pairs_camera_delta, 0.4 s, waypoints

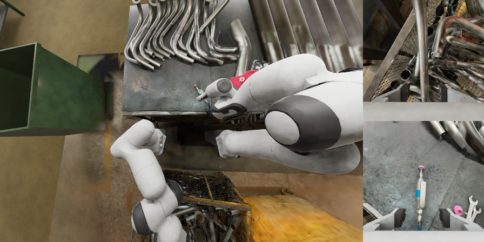R 191 -205 763, -5 -14 99, 84 -55 -4, 55. L -44 832 778, 11 12 99, 46 87 -15, 47. Camera 865, -10 -12 -99

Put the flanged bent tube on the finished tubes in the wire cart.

R: position x=+0 y=+0 z=+1 rotation rx=+0.0 ry=-0.1 rz=-0.3 grip=+1 | L: position x=-1 y=+0 z=+5 rotation rx=-0.1 ry=-1.0 rz=-0.5 grip=+2
